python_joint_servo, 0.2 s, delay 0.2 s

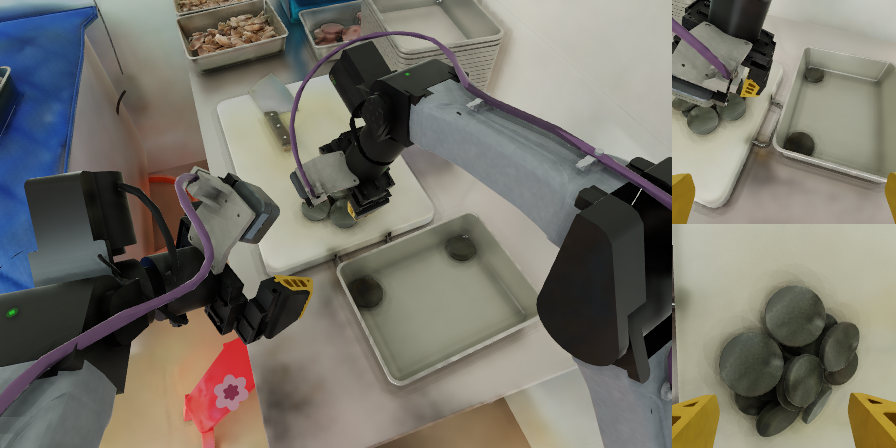R joints 33 133 123 -58 -9 -89, 441 87 110, 24 34 -91, 78 49 39, 61. L joints 14 54 46 -42 51 42, 254 158 218, 57 -67 -48, -75 -66 2, 93. Camera 27 81 593, 58 3 -81, 3 -100 -1
right.servo_j([0.576, 2.315, 2.146, -1.005, -0.156, -1.550])
right.gripper.move(0.061)
left.servo_j([0.237, 0.943, 0.804, -0.737, 0.898, 0.727])
left.gripper.move(0.093)

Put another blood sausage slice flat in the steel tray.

right.servo_j([0.581, 2.364, 2.232, -1.131, -0.120, -1.681])
right.gripper.move(0.062)
